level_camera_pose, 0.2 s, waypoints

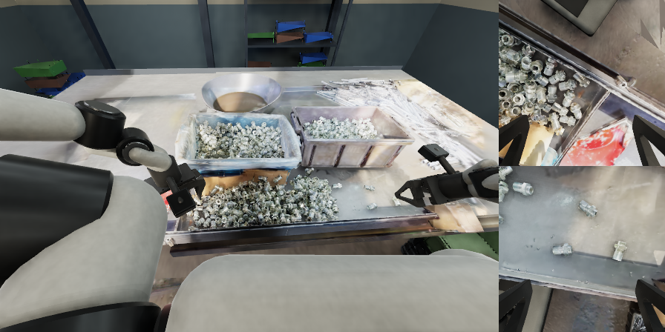R 459 433 318, -12 87 48, 97 1 24, 89. L -170 408 262, 9 99 -11, -82 1 -57, 89. Base. Camera 565, 0 72 70, 100 0 0
R615608329488587548597501524089 L457602315509599489418501443089 B500500500

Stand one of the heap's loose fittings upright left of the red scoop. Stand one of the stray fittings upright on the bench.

R615608330 B510500499
